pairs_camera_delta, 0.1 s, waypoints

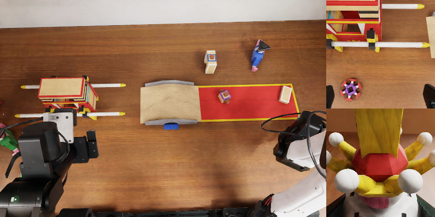R 550 107 748, 96 6 28, 6 92 -39, 60. L -230 69 614, -4 -33 94, 100 -4 3, 89. Camera 793, 0 -36 -93

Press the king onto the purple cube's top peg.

R: position x=-3 y=+0 z=+3 rotation rx=+1.2 ry=+0.7 rz=+0.4 grip=-41 | L: position x=+0 y=+0 z=+1 rotation rx=-0.2 ry=+0.3 rz=+0.0 grip=+1
